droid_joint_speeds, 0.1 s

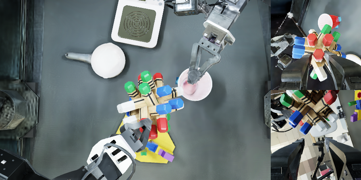R joints -45 2 9 73 98 -4, 66 -95 334, -81 51 -27, 13 -30 -95, 37. L joints -21 0 -8 40 70 26, -30 8 347, 41 -62 -67, -42 52 -74, 21. Camera 7 -5 863, 7 6 -100, 0 -100 -6

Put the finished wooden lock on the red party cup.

[0.04, -0.40, 0.24, -0.34, -0.21, -0.46, 0.40, 0.43, 0.01, -0.10, -0.75, -0.06, 0.33, 1.00]
